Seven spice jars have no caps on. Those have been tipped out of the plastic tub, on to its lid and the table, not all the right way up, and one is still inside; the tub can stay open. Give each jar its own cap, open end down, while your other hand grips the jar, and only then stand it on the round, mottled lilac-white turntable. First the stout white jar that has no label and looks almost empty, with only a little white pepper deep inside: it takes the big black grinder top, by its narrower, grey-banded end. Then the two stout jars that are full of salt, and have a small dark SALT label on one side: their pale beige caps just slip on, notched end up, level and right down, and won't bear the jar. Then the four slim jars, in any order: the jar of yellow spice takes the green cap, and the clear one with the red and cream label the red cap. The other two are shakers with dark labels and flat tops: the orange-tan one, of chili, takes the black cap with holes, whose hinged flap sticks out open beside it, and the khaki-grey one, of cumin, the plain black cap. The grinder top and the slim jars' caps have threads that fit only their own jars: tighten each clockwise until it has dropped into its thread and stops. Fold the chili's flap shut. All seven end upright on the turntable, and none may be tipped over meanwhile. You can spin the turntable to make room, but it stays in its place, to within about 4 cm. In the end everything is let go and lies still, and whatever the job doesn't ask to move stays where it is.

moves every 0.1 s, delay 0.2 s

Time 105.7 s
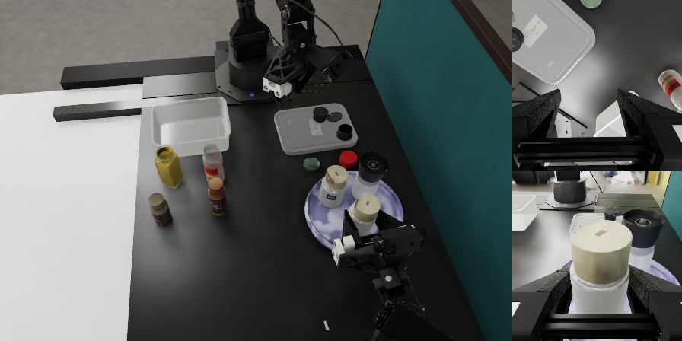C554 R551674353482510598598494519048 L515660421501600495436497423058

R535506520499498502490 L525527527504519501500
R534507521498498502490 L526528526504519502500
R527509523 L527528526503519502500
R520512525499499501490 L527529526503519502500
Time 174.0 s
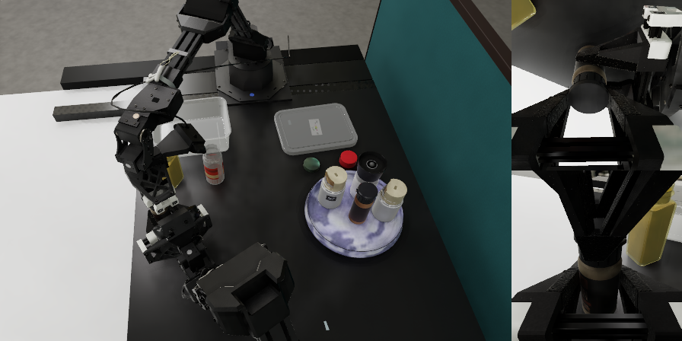C554 R444693365443511582582494557036 L440681359501600499554498416035

L500506503502556500490
L500506503502556500490
L500506503501556499490
L500507504501557499490
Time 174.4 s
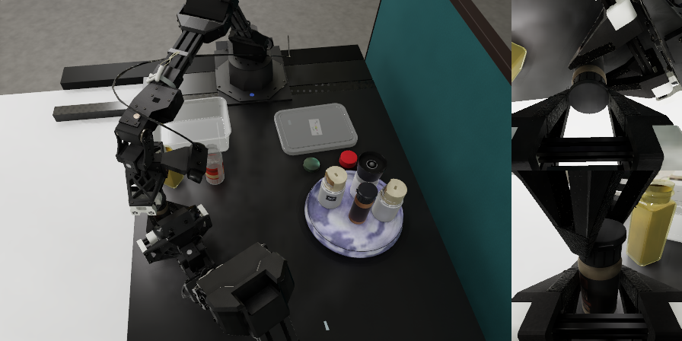C554 R444693365443511582582494557036 L440681363500600498491498400035

L501506503501557499490
L501506502501557499490
L501505502501557499490
L501506503501557499490
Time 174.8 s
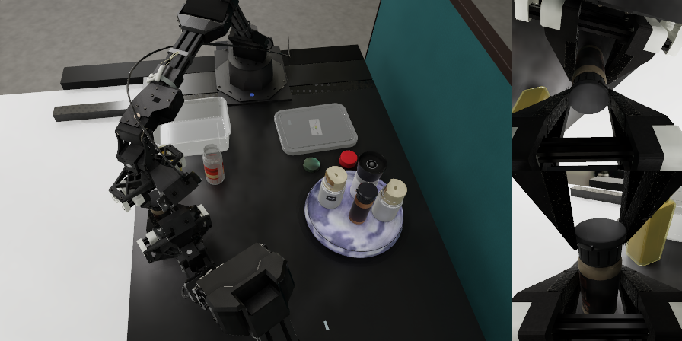C554 R444693365444511582582495557035 L444681366499600497427497432035

L501507503501557499490
L501506502501558500490
L500505502501558500490
L500505502501558500490
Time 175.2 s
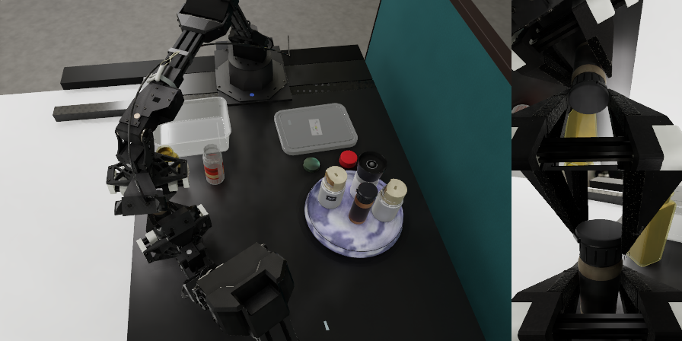C554 R444692365444511582582495557035 L448681367498600497400498498035

L500505502501558500490
L498505502501558500490
L497505502501558500490
L497505503502558500490
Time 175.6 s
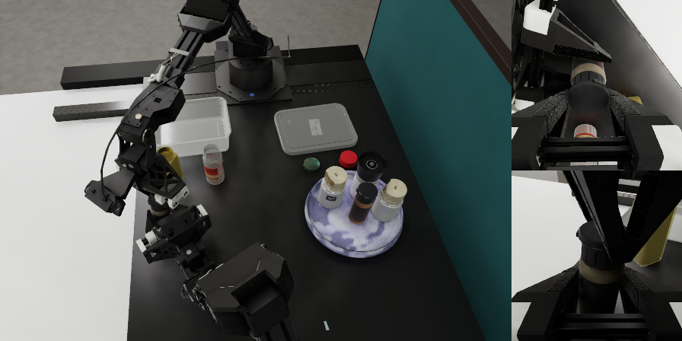C554 R444693365443511582582495557036 L453681364498600499425499566035

L496504503502558501490
L495504503502558501490
L494505503502558501490
L495503503502536501490
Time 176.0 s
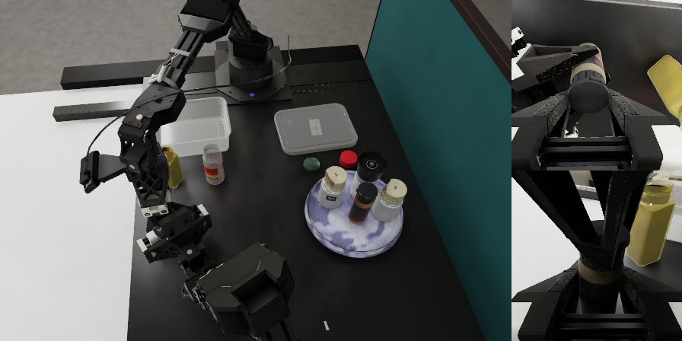C554 R444693366444511582582495557035 L454682359498600500489500599034

L495501503502515501490
L494499502502505501490
R498499498 L494497501502503501490
R498500498 L494497501501503501526
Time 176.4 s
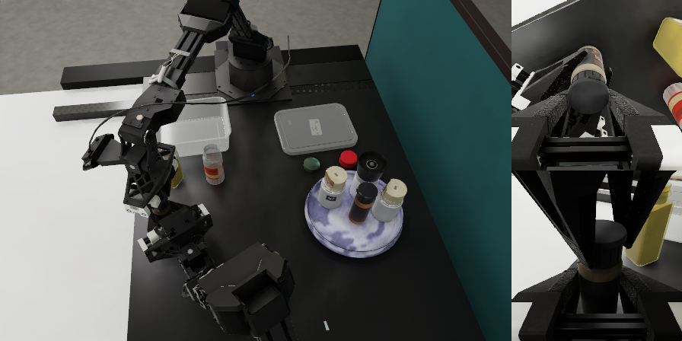C554 R445693366444511582582495557035 L453682357498600501528500596034

L494496501501502501526
L494491501500502501521
L496486499499501501505
R503500502499501500490 L497480497
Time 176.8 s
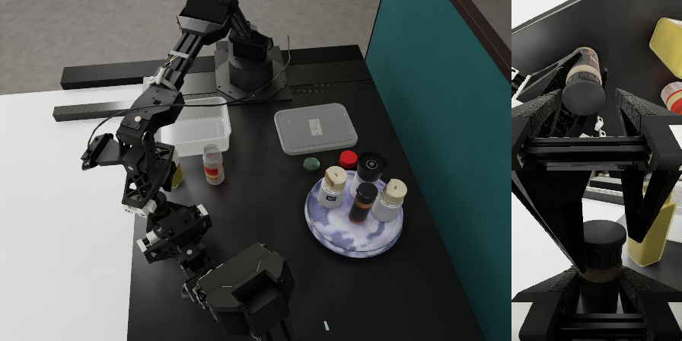C554 R444693365443511582582494558034 L452682357499600504529497596056

R502500502 L498477496
R502500502 L498477496
R502500501 L499478496
R502500501 L499483496
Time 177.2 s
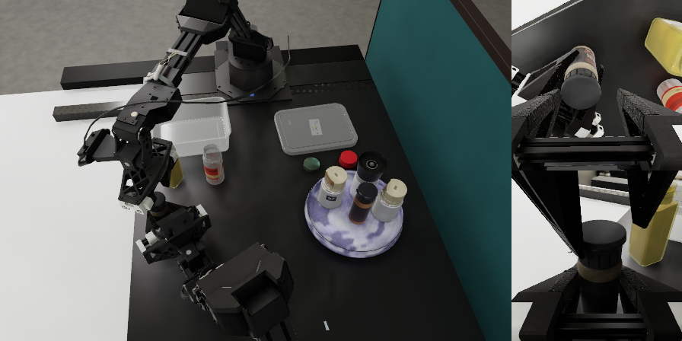C554 R444693365443511581581494558034 L452679358499600505530496595058

R502500501 L499483497
R502500501 L498482497498501502500
R502500501 L498481497498501502500
R501499501 L498480496497500502500
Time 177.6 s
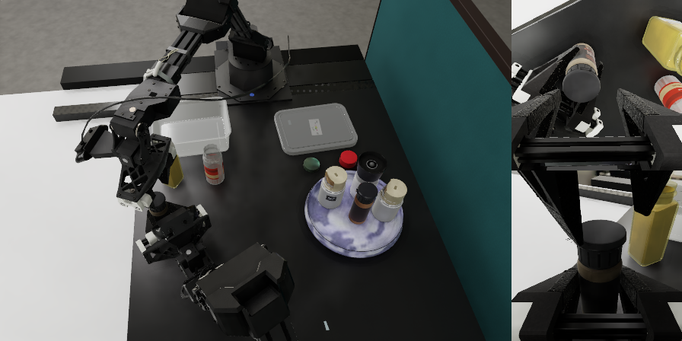C554 R444693365443511581581494558034 L452676358500600505530496595058

L498483497497500502500
L498486497497500502500
L498488497498500502500
L498488497497501502500
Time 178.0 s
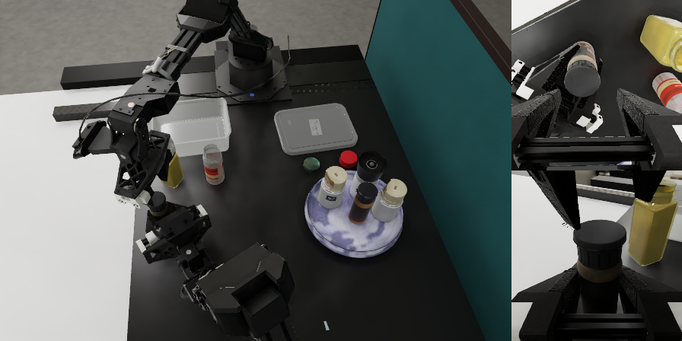C554 R444693365443511582582495557034 L452673358499600505530495595058

L498489497497501502500
L498490497498500502500
L499490497
L500492499
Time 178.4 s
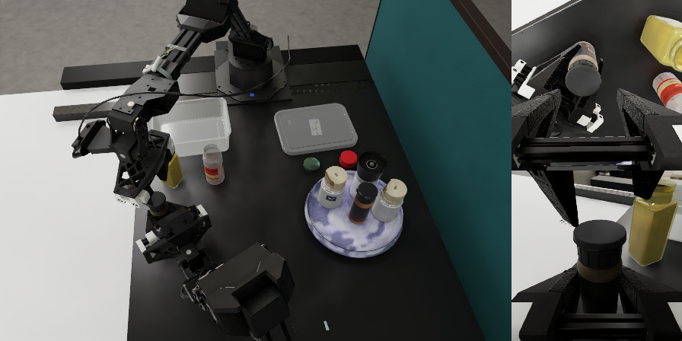C554 R444693365443511582582495557034 L451673357499600504530496595058

L500495499
L500497499
L501498499
hold
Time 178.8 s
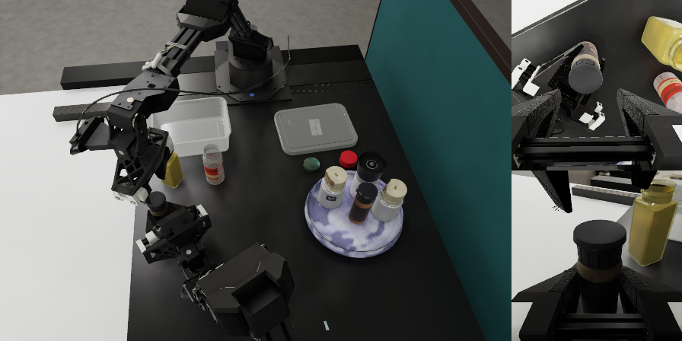C554 R444693365443511582582495557034 L451671357498600503530497595058

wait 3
L503499504
L505499508
L509500518
L513501525501498499500
L521502527501494499500
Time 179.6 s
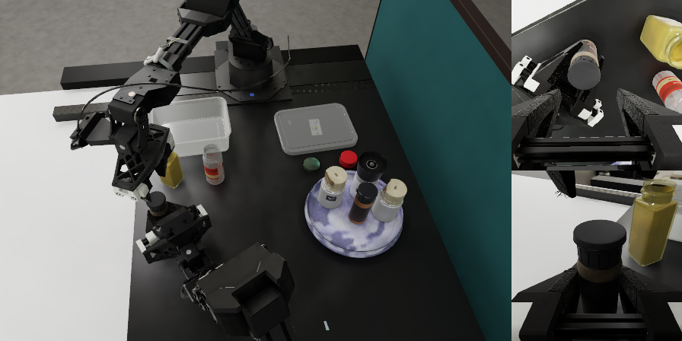C554 R444693365443511582582495557034 L452669358497600502530499595058

L527503526501490499500
L535506521502485499500
L539506517502482499500
R501495500 L541508516502481499500
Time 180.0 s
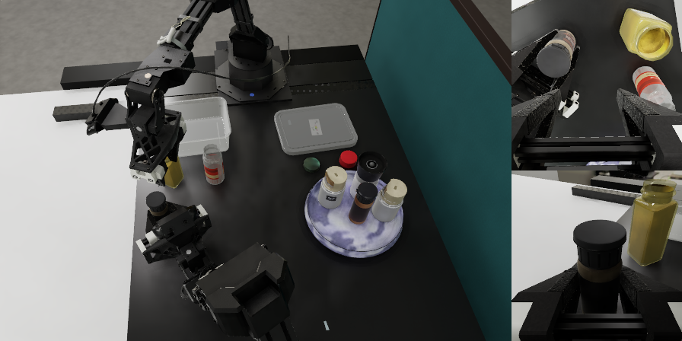C554 R444693365443511582582495557034 L459667367497600501523500597058

R501488500 L541509516502480499500
R508476500501501500490 L540509516502480499500
R514464500501502501490 L539509516502481499500
R513469501 L526509511502487499500
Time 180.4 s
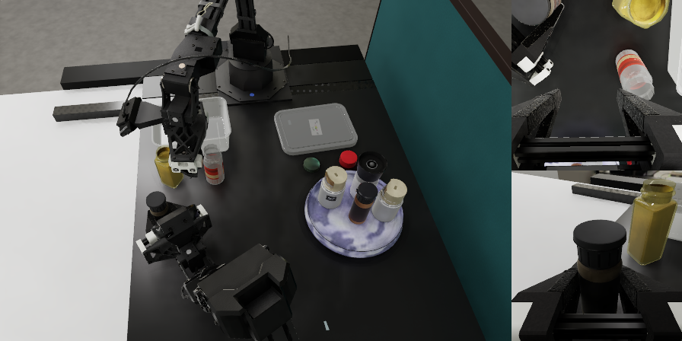C554 R444691365443513581582495557034 L473667373497600500500500600058

R519473500501503501490 L527509511503486500500
R526475497501504501490 L531510514503483500500
R535477497501506501490 L538509516503479500500
R540482497501507501490 L541510516503477500500
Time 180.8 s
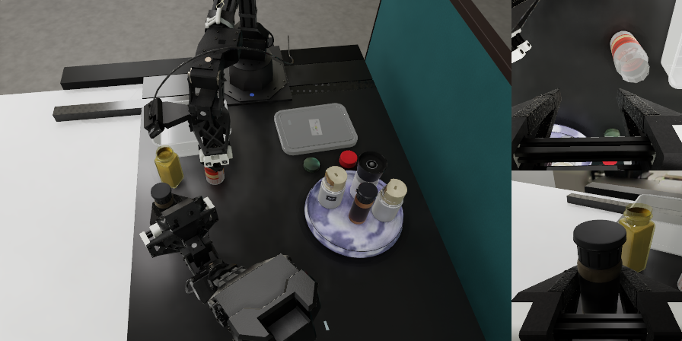C554 R450682364446512583583495555034 L484667377497600499481500598058

R542490497501507500490 L540510516503478500500
R542494496501507500490 L538510516503478500500
R541496495501507501490 L538511516503477500500
R541497495501507501490 L538512516503477500500
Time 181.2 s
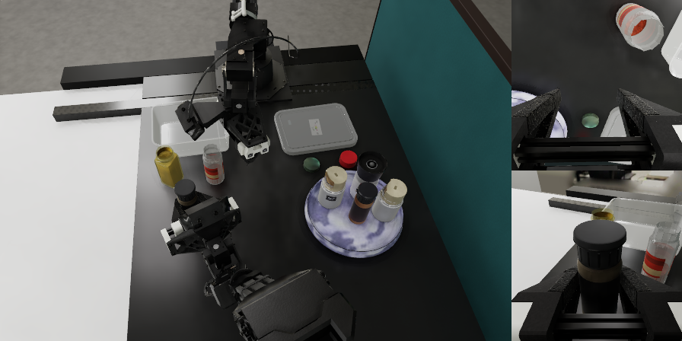C554 R464677362453512587587495548034 L499666383497600498455500589058

R542497495501507500490 L538514516503478500500
R542497495501508500490 L539516516503478500500
R542498496501508501490 L538517516503477500500
R541499495501508501490 L538518516503477501500
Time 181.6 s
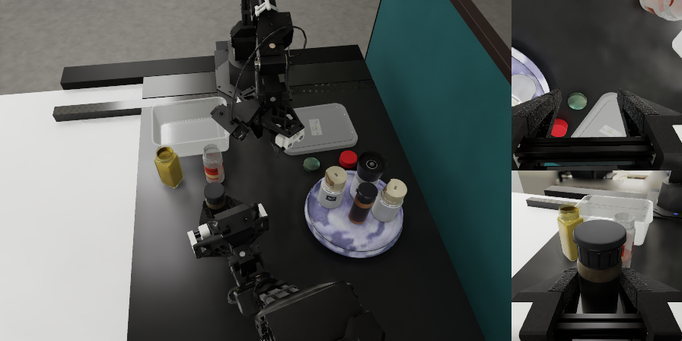C554 R479677360461512591591495540034 L512667389497600497432500573058

R542500495501509500490 L538518516503477501500
R542499495501509500490 L537518516503477501500
R541499495501509500490 L537518516503477501500
R542500495501510500490 L536519516504477501500
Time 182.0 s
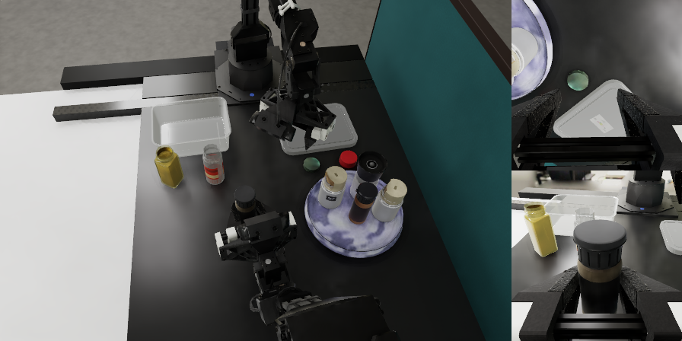C554 R494676358471512595595495530034 L525669395497600496414500551058

R541500495500510500490 L536519516504477501500
R541501494500510500490 L536521516504478501500
R542501495500510500490 L537522516504478502500
R542502494500510500490 L537523515504478502500
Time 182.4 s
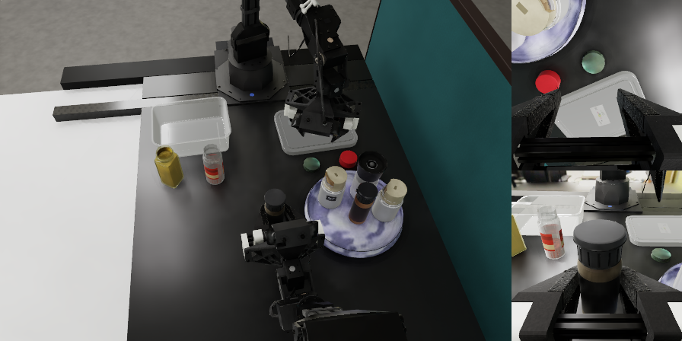C554 R509676356483511598598495518034 L537671401499600495403500525058

R542501494500511500490 L537521514503478502500
R542502494500511500490 L537519512503479501500
R541502495500510500490 L531518510503482501500
R542502494500511500490 L526516508503485501500
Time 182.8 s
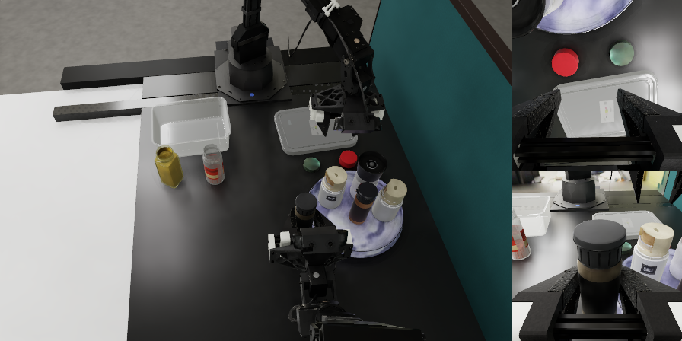C554 R524676353496511599600495505034 L549674407499600496400499498058

R542502494500511500490 L516514505502491501500
R542502494500511501490 L509513503502495502500
R542502495500511500490 L503512501502475502500
R542502495500511500490 L500512500502453502500
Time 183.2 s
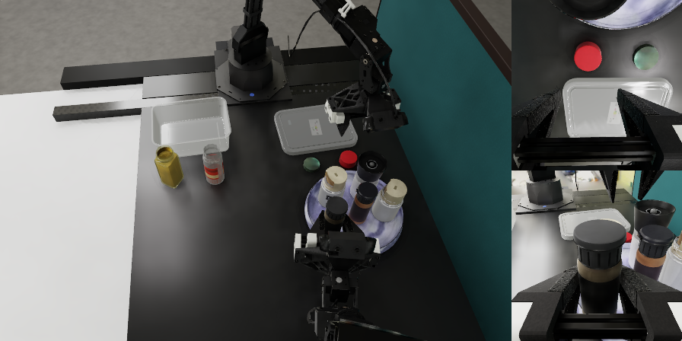C554 R540676351509511599599494491034 L556676410500600496402499482058

R542501496500510500490 L500511500502442502500
R543500497500510500490 L500512500502440502500
R539500501500509500490 L500511499502440502500
R535502505500508500490 L500511500502440502500
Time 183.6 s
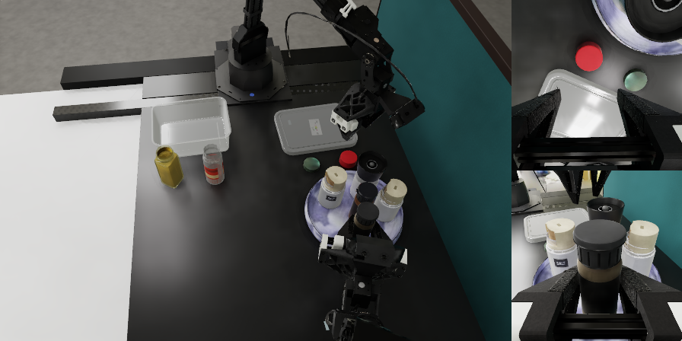C554 R554676348523511597597495478034 L553676409501600495428497430058

R526504513500505500490 L500511500502439502500
R520506519500503500490 L500512500503439502500
R514507523 L500512500503440502500
R511509524 L501512500503440502500
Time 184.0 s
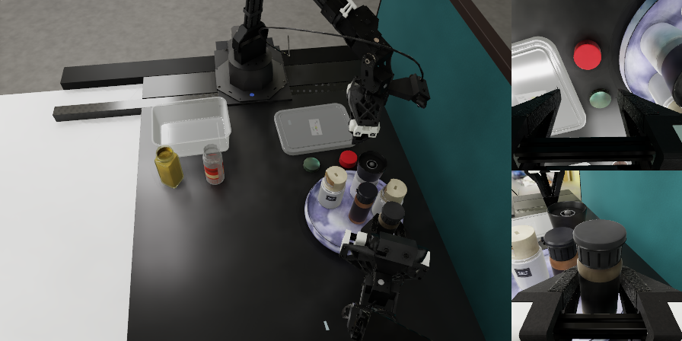C554 R565676349531511594595495469034 L550676405502600496500496400058

R507511521 L500511501503440502500
R504512518 L500511501503440502500
R501513514 L500516501503463502500
R501512510 L501521502503486501500
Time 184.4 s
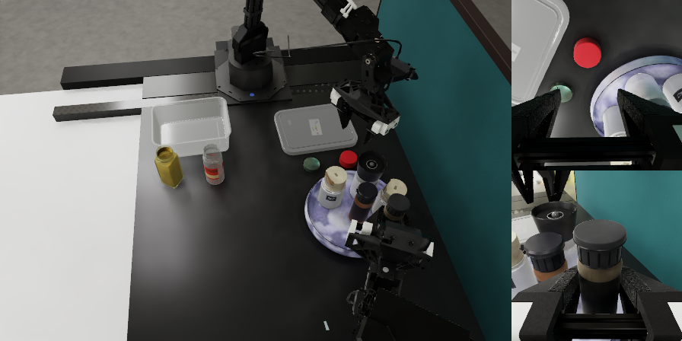C554 R569678354533511594595495468034 L550676401502600498565496424058

R500511507 L500524503503497501500
R500510506 L498526505504499502500
R500509505 L498526506504499502500
R500509504 L497525506505500503500
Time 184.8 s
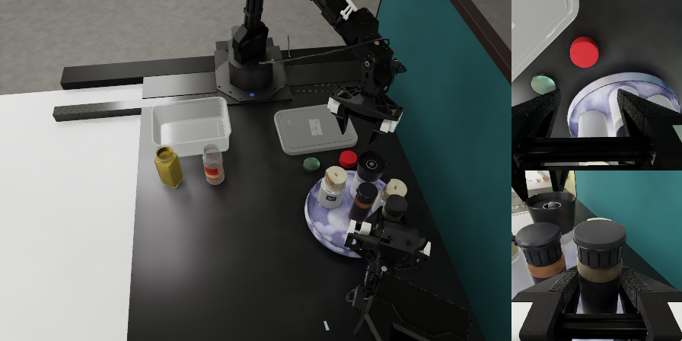C554 R570683356532512594595496468034 L552677398503600497585495448058

R500509504 L497524506505500503500
R501509504 L497524507505500503500
R501509504 L497525507504500502500
R502509504 L497525507504500502500
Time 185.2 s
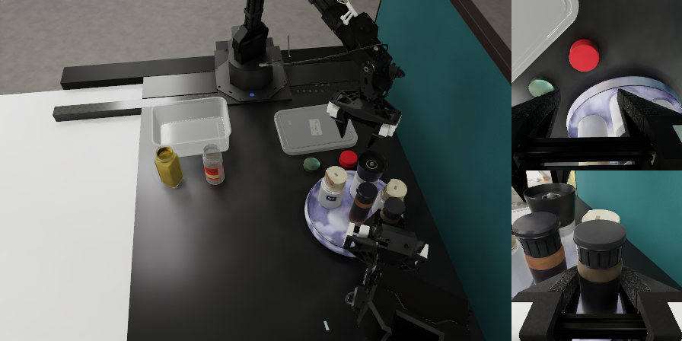C554 R569685356532512594595496468034 L552680398503600497586496448058

R502507504 L497522507504500502500
R502507503 L497522507505500503500
R502508503 L497523507505500503500
R502507503 L497522507505500503500
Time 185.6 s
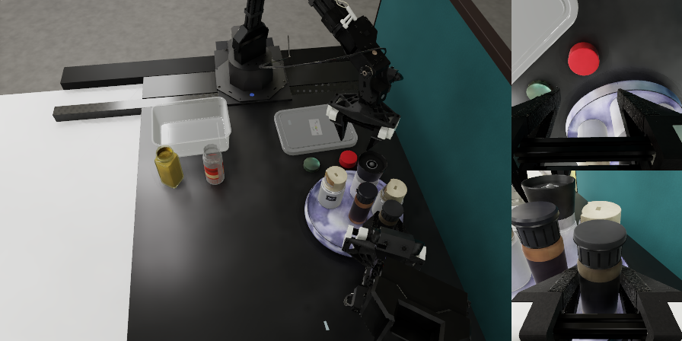C554 R569688356532512594595496468034 L552683398504600497586495449058

R502505504 L497522507504500502500
R502505503 L496523507504500502500
R501505502 L496521507504500503500
R501505502 L496519507505500503500
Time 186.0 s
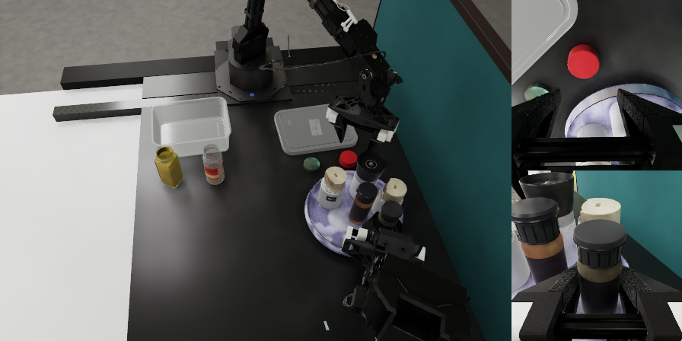C554 R569689357532511594595496468034 L552685398504600497586495449058

R501505502 L497517507505500503500
R501505501 L496516507505500503500
R500505500 L497515506504500502500
R500505499 L497515506504500502500
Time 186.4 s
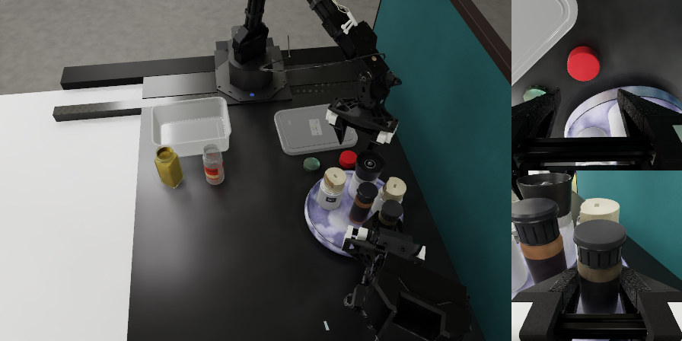C554 R570689357532510594595495468034 L552686398503600497586496449058

R500504499 L497512506504500502500
R500504499 L498507504
R500504499 L499504502
R499504499 L499502501
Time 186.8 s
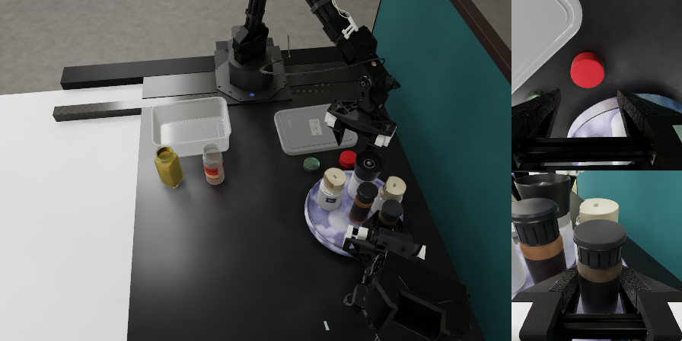C554 R570689358532509594595495469034 L551689400502600500586499448058

R499504499
R500504499
R499504499
R499504499
R500504499498500501514 L499504504
R500504499498500501512 L499508509
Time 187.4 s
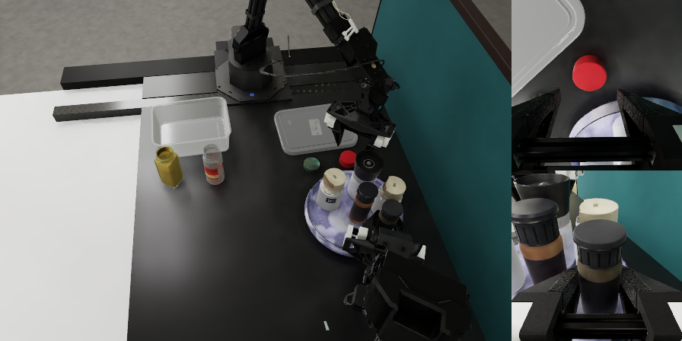C554 R570689358532509594595495469034 L551690400501600501586500449058

R499502499499500501508 L500515505
R500496500 L503520500
R499493498 L502522497
R498489495 L501522497
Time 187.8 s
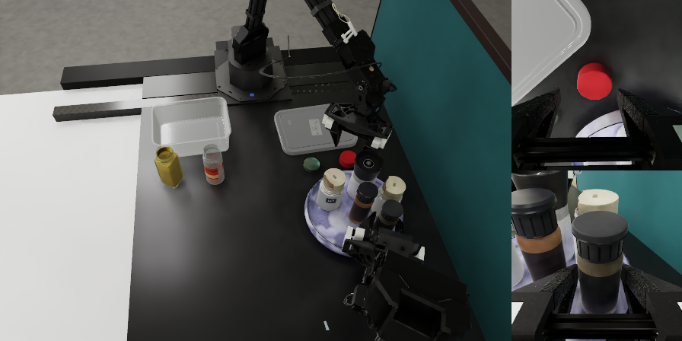C554 R570691357532512594595495469045 L551694402501600502586500449058

R495484486 L501513498
R493481479 L500508499
R489481474 L500503499
R486483471
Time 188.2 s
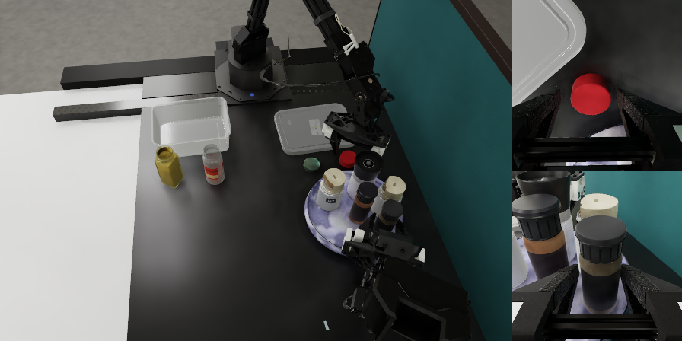C554 R569688355532512594595494469045 L551700401501600502586500449058

R479487479501497500513
R473489487501494500513
R465493498501491500508
R458495507501489501500
